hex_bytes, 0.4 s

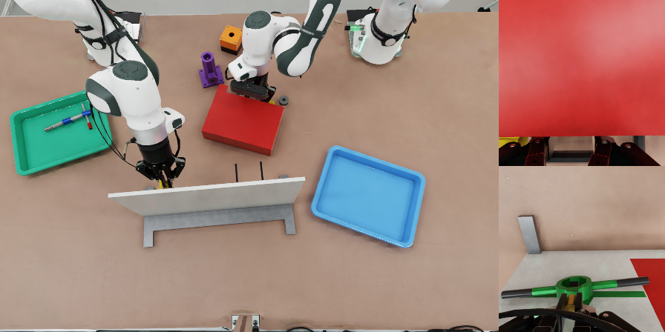R -246 861 252, 3 91 -42, 100 1 9, 15. L 8 1019 612, -3 99 -12, -95 1 31, 44. Camera 1043, -1 94 33, 100 1 0

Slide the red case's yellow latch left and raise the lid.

800800800800800800FFF81976C8007E480E8CD826
